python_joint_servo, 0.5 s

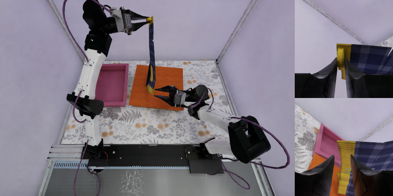R joints 24 78 33 63 -66 -30, 246 -29 276, -4 99 12, 68 -7 73, 29. L joints -16 119 146 -4 68 31, 432 21 542, 8 -99 14, -59 -16 -79, 12. Camera -116 14 846, 51 1 -86, 1 -100 -1
right.servo_j([0.427, 1.357, 0.578, 1.106, -1.159, -0.517])
right.gripper.move(0.029)
left.servo_j([-0.287, 2.085, 2.554, -0.075, 1.182, 0.548])
left.gripper.move(0.012)

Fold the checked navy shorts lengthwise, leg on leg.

right.servo_j([0.471, 1.384, 0.605, 1.039, -1.110, -0.571])
right.gripper.move(0.028)
left.gripper.move(0.000)
